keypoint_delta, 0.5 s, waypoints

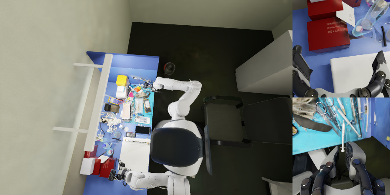R 69 1266 492, -19 98 11, 29 -6 96, 12. L -269 1139 -265, -78 59 18, 24 2 97, 121. Camera 1329, -1 95 30, 100 1 0

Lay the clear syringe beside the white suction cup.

R501552504503500505502500496
